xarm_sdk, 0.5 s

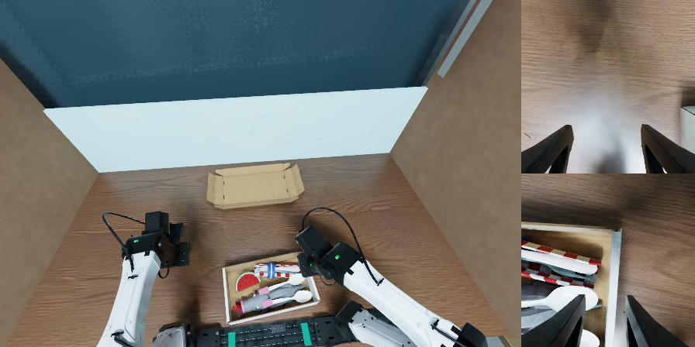R 184 -157 119, 32 6 -95, 14 -99 -1, 29. L 228 272 146, 24 -1 -97, 2 -100 1, 52. Camera -45 9 872, 65 -4 -76, -8 -100 -2
right.set_servo_cartesian([184.0, -156.8, 119.0, -179.4, -19.1, 7.9])
right.set_gripper_position(269)
left.set_servo_cartesian([227.9, 271.9, 146.5, 179.3, -13.7, 1.3])
left.set_gripper_position(478)

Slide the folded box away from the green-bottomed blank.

right.set_servo_cartesian([183.3, -161.9, 113.9, -180.4, -18.9, 7.5])
right.set_gripper_position(261)
left.set_servo_cartesian([228.5, 272.4, 147.3, 179.7, -13.8, 1.3])
left.set_gripper_position(475)
